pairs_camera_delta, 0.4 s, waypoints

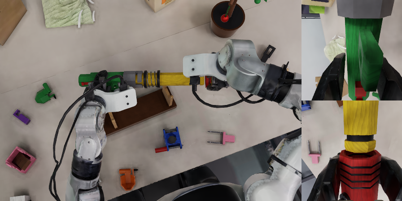R 150 -52 822, -14 21 97, 1 -98 21, 41. L -113 -51 847, 7 -56 82, 8 83 56, 30. Camera 940, 0 -30 -96

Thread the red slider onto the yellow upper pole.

R: position x=-4 y=+0 z=+0 rotation rx=-0.3 ry=+0.1 rz=-0.1 grip=-4 | L: position x=+0 y=+0 z=+0 rotation rx=+0.3 ry=+0.1 rz=+0.7 grip=-30
